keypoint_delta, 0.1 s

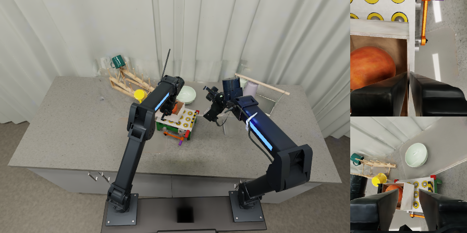R 166 694 575, -29 67 69, 78 58 -24, 30. L -44 872 603, -15 99 5, -35 -1 -94, 3. Camera 1059, 0 83 56, 100 0 0

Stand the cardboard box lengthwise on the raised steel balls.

R500500500496497501503502499 L504503498501501506497500498
